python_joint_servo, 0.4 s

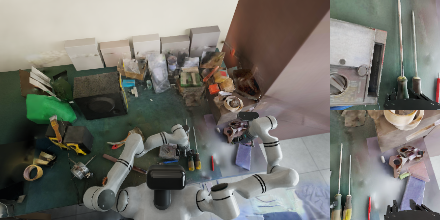R joints 28 49 -84 -85 -95 -108 193, 315 -421 187, 13 0 -99, 0 -100 0, 35. L joints -99 -119 122 43 102 76 -248, 284 -158 44, -4 -25 -97, 0 -97 25, 37. Camera -98 2 1243, 51 -1 -86, 0 -100 1
right.servo_j([0.489, 0.859, -1.467, -1.489, -1.661, -1.884, 3.375])
right.gripper.move(0.035)
left.servo_j([-1.728, -2.069, 2.135, 0.759, 1.772, 1.327, -4.336])
left.gripper.move(0.037)

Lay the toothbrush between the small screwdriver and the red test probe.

right.gripper.move(0.036)
left.servo_j([-1.546, -1.812, 2.133, 1.140, 1.729, 1.479, -4.197])
left.gripper.move(0.038)
